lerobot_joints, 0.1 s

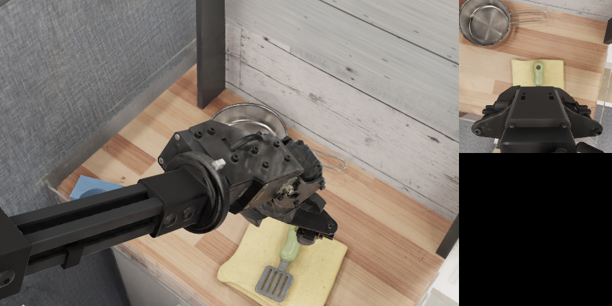R joints -10 -8 41 14 44 -29, 265 -17 105, 30 6 -95, 21 -98 1, 37. Camera 12 -154 596, 47 37 -81, 62 -79 0
{"j1.pos": -9.7, "j2.pos": -8.5, "j3.pos": 40.6, "j4.pos": 14.0, "j5.pos": 44.3, "j6.pos": -28.9, "grip.pos": 73}

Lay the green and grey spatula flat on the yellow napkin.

{"done": true}
